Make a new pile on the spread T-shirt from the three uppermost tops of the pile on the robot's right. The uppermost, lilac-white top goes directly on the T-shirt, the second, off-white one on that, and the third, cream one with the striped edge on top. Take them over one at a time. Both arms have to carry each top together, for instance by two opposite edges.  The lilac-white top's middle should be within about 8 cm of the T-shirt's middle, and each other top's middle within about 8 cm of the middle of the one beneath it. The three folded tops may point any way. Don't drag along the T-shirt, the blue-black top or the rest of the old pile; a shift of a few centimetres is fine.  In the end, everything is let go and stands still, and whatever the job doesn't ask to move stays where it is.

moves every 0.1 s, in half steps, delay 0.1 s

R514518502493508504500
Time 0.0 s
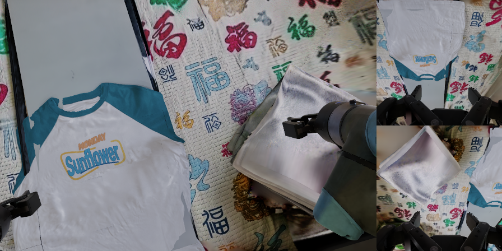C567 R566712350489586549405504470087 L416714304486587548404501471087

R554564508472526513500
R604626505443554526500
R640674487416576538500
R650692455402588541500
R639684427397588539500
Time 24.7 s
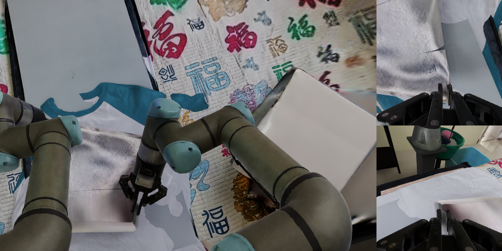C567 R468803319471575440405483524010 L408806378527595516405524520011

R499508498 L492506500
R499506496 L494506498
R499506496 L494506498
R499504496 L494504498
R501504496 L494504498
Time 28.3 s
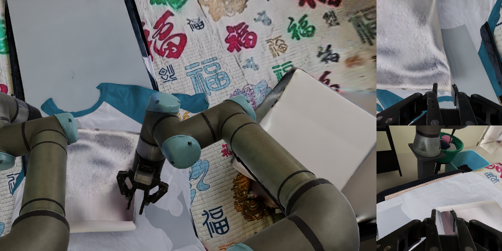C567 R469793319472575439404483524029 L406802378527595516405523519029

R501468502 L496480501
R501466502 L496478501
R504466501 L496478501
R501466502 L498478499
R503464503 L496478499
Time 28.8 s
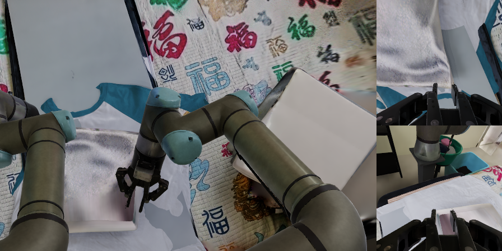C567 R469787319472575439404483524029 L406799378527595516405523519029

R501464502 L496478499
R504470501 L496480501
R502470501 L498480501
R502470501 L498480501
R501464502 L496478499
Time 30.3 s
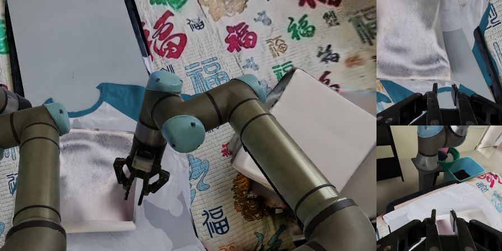C567 R470770319472575440404483524029 L404790378527595516405523520029

hold
R508500508
R532500529502504501500
R569500560506508500500
R610500587508514500500
R647502603511518499500
R681502607511520499500
R711500603513522497500
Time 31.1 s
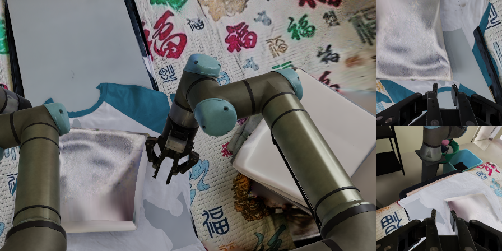C567 R500770340466579449408482534029 L404790378527595516405523520029

R735500589514524495500
R750500566512526495500
R759500537510526492500
R757498507508526494500
R747498480506524491500
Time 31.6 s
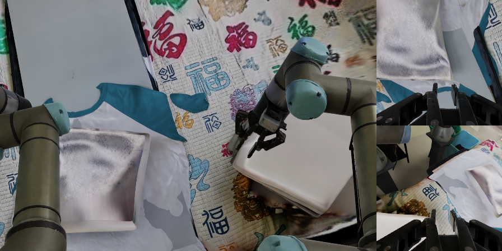C567 R551770351461584462414482548029 L404790378527595516405523520029

R730500457504524493500
R706500438502522492500
R676498426502520494500
R644498424501518496500
R611498430501514498500
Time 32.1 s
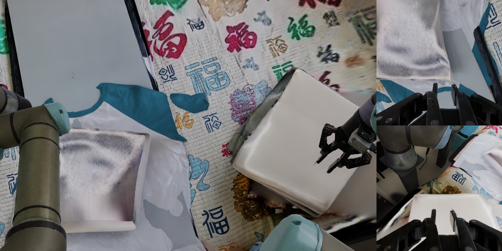C567 R596770338460587470423485562029 L404790378527595516405523520029

R581500443501512498500
R549498463499506498500
R521500483
R505500497
hold
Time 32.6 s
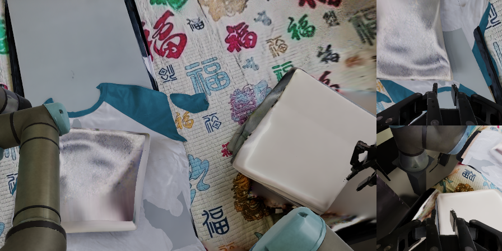C567 R607770330460587472426487566029 L404790378527595516405523520029

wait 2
L521496516500502500500
L577484560503510495500
L668468617507520489500
L767456657509530482500
L702470611505522487500
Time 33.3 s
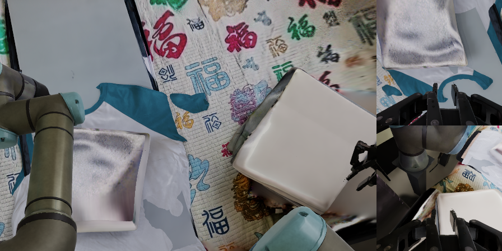C567 R607770330460587472426487566029 L429784395533593517409527530029

L753464606506526485500
L822454595505532481500
L794458584505530483500
L811458544501532482500
L843454509499534481500
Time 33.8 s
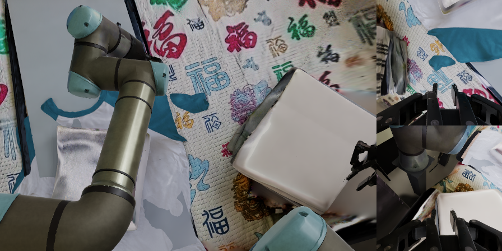C567 R607770330460587472426487566029 L486775414548587513421536549029

L812458508501530482500
L782464473498528483500
L767466450498528485500
L740468453497526487500
L670484452496518491500
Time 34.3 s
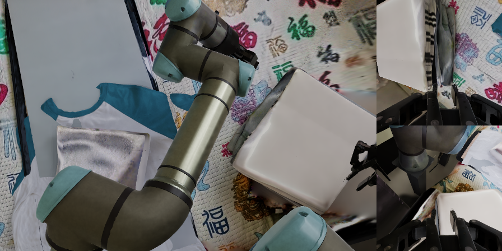C567 R607770330460587472426487566029 L559763408562579498442547567029

L604492465497510495500
L591494470497510495500
L523504492
L502508499
L500508500
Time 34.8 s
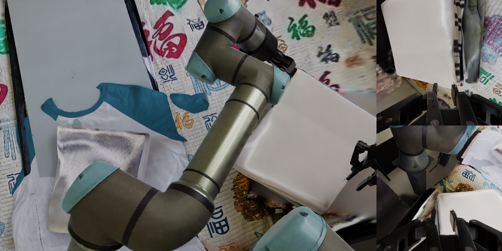C567 R607770330460587472426487566029 L572761404564577495446549569029

L500508500
L500506500
hold
hold
hold
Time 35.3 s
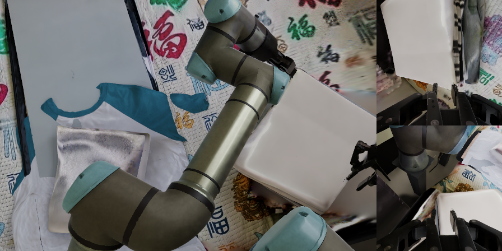C567 R607770330460587472426487566029 L572762404563577494446549568029

hold
R495510497 L504508501505496505500
R489520493 L509516504508494510500
R484530490 L514522504511492513500
R484528490 L513516505511494513500
R489520493 L508510502508496508500
R489520493502502501500 L508508502508496508500
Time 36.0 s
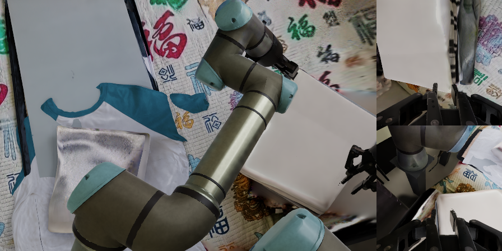C567 R604775329460587472426487566029 L574767405556583502439539569029

R489520493 L510510503508494508500
R486526490 L512514503509494513500
R488522491 L512512503510494511500
R488522491 L508510502508496510500
R493512494 L506504500505496505500
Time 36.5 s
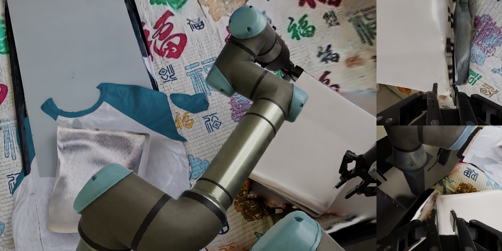C567 R602780327459587473426486566029 L576771406549587510434530569029

R493512494 L506504502
R493512496 L508508500
R491516494 L510510503502500501500
R493514496 L510512503
R493512494 L508512502
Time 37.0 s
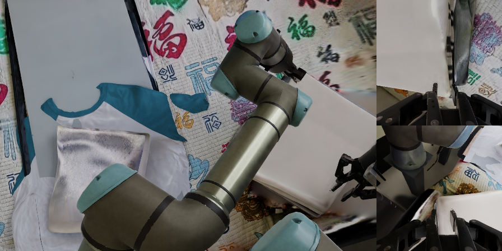C567 R600783326459587473426486566029 L577774407548587511433528568029

R493510496 L508510502
R495510497 L508508502
R495510497 L508508502502498501500
R495510495 L506506502
R495508495 L506508500
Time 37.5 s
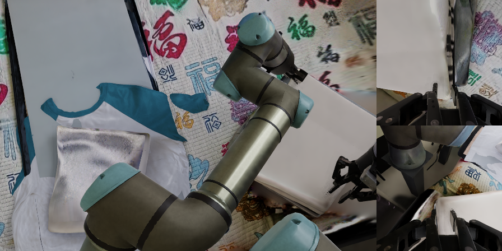C567 R599785325459587473426486566029 L578776407547587512432527568029

R497506497 L504504499
R497506497 L504506499
R497506497 L502506501
R497506497 L504506501
R497504497 L504506501
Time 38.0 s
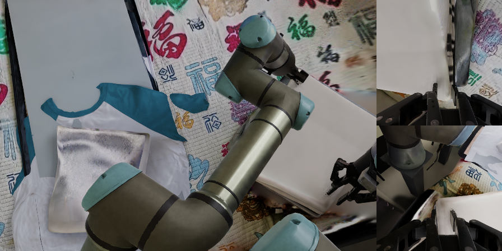C567 R599786325459587473426486566029 L579777407547587512432527568029

R497504497 L504504501
R497504497 L504504501
R496506499 L504504501
R496506499 L506504502501500502500
R497506497 L504504501
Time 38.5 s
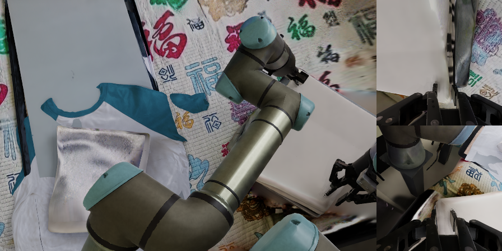C567 R598787325459587473426486566029 L579778407547587512432527568029

R497506497 L504504499
R497506497 L504504499
L504504499
hold
hold
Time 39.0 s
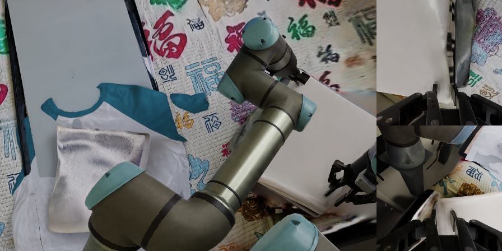C567 R598788324459587473426486566029 L580779407546588513432526568029

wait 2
R500498500
R502496501
R502496501498502499470 L500500500500500500471
R502498501500502500470 L500500500500500500471
R502500501500500500471 L500500500500500500471
